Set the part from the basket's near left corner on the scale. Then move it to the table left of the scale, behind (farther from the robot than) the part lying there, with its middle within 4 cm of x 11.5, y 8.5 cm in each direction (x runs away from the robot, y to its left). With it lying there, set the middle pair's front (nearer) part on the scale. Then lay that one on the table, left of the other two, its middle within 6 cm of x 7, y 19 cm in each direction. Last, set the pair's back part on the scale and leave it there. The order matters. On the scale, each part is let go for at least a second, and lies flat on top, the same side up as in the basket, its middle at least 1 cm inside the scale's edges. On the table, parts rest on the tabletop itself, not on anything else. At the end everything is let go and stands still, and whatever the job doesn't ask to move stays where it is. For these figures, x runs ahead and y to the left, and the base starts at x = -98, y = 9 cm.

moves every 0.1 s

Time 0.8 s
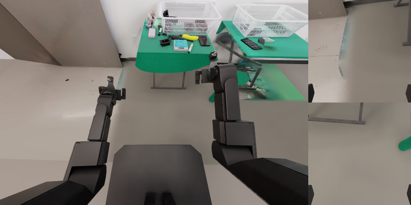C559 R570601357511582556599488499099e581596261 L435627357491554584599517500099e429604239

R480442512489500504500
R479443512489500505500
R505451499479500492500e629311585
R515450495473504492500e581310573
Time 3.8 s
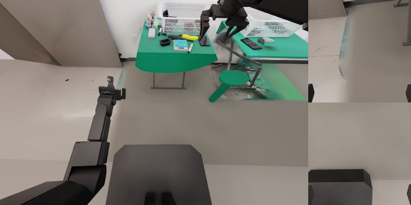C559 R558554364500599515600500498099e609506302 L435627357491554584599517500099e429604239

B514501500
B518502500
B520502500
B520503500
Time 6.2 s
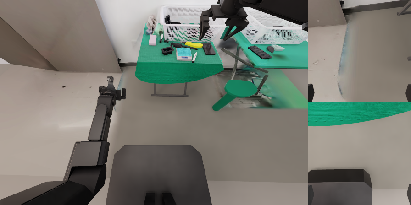C561 R562558357500599514600500499099e613509295 L439630349490554584599517501099e434607232

B520504500
B520504500
B520504500
B520503500
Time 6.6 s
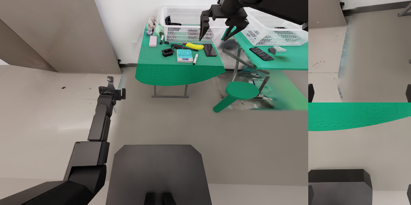C561 R562556354500599514600500499099e613508292 L439629346490554584599517501099e434606228

B520503500
B520503500
B520503500
B520503500
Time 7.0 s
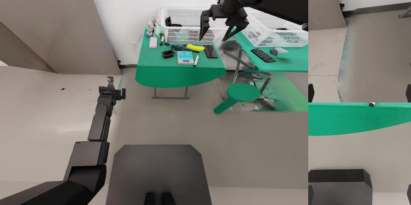C561 R561559358500599514600500499099e612511296 L437631350490554584599517501099e433609232

B520503500
B520503500
B520504500
B520504500
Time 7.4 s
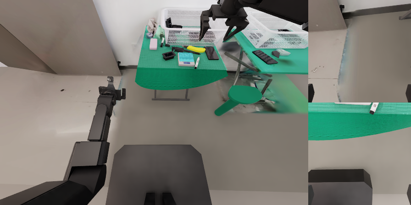C560 R557559360500599514600500499099e608510298 L434631351490554584599517501099e430608234

B520504500
B520503500
B520503500
B520503500
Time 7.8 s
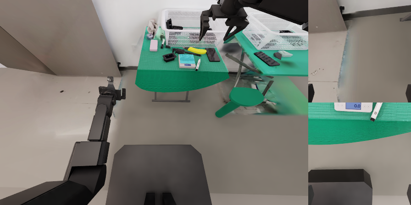C561 R558556358500599514600500500099e610508296 L435629349489554584599517502099e431606231

B520503500
B520503500
B520503500
B520503500
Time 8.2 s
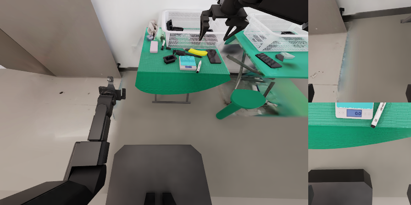C560 R563557359500599514600500499099e613509296 L439629351490554584599517501099e434607233

B520503500
B520504500
B520504500
B520504500
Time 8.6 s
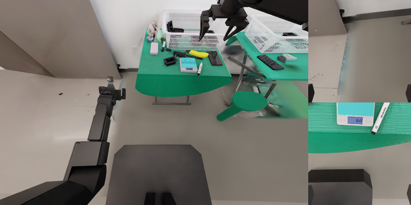C560 R561561358500599514600500498099e612513296 L438633351491554584599517500099e433611233

B520503500
B520503500
B520503500
B520503500
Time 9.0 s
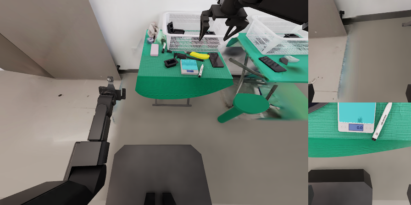C561 R564557357500599514600500499099e615509295 L441629349490554584599517501099e436607231

B520503500
B520503500
B520503500
B520504500
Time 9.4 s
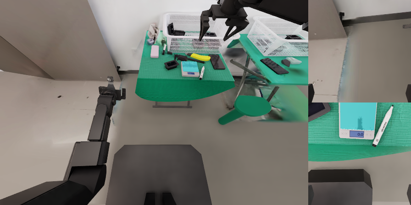C560 R560557358500599514600500499099e611509295 L437630350490554584599517501099e432607232

B520504500
B520504500
B520503500
B520503500
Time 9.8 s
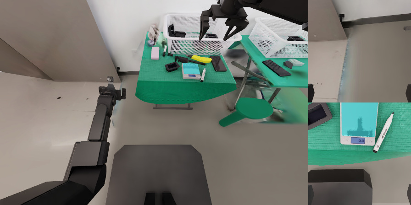C561 R562556357500599514600500500099e613508296 L438628349490554584599517501099e434606231

B520503500
B520503500
B520503500
B520503500
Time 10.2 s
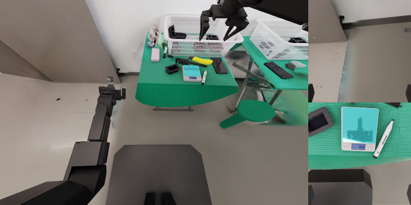C561 R564559356500599514600500499099e615511294 L440631348490554584599517501099e436609231

B520503500
B520503500
B520504500
B520504500
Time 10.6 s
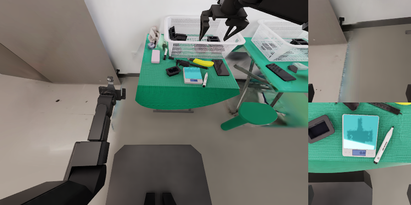C560 R559556358500599514600500500099e610508296 L436628349490554584599517501099e432606232

B520504500
B520503500
B520503500
B520503500
